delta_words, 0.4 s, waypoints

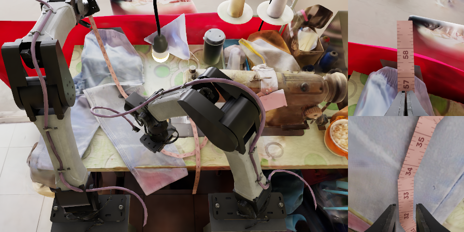R -40 801 322, 1 100 -2, 64 1 77, 17. L -282 564 718, -8 59 80, 94 -21 25, 1. Camera 835, 1 88 48, 100 -1 0

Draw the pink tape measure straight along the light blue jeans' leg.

R right 2 down 6 near 2 cw 1 open 1 L near 1 ccw 1 close 1
